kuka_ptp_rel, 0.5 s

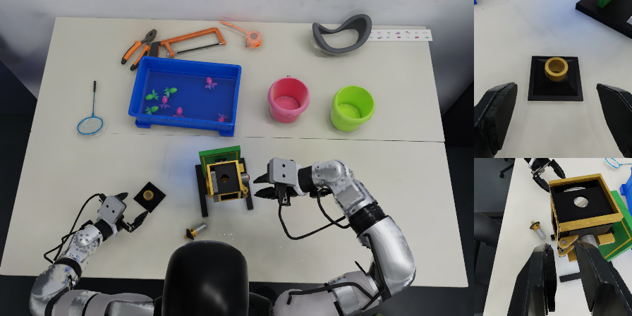R joints -90 -85 79 -7 69 9 60, 263 -82 255, -2 83 -56, 100 2 0, 24. L joints -21 71 -59 19 -62 -28 -22, 271 230 48, 69 -53 -50, -61 -79 0, 67. Camera 24 -32 1079, 35 0 -94, 2 -100 1

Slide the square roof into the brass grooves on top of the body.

R: PTP_REL {A1 -0.02, A2 -0.02, A3 -0.02, A4 -0.13, A5 0.05, A6 0.13, A7 -0.12}
R: GRIP(25.1)
L: PTP_REL {A1 -7.03, A2 -10.60, A3 -1.04, A4 11.29, A5 2.43, A6 2.72, A7 -1.83}
L: GRIP(41.2)
